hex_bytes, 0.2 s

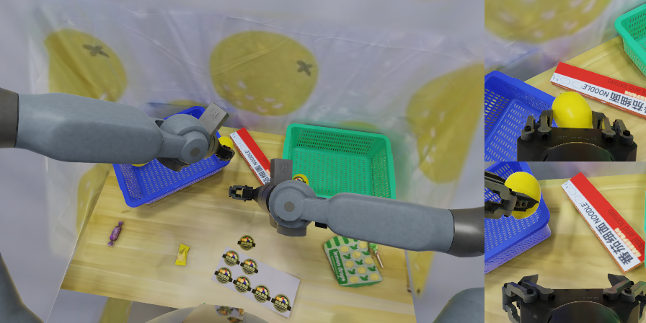R 11 750 295, -30 85 43, 95 30 5, 102. L -59 689 411, 19 87 45, 78 15 -60, 56. Camera 863, 0 88 47, 100 0 0

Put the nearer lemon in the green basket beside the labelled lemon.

7518617A07D47F486E00B8D093284C76485B80ADA0
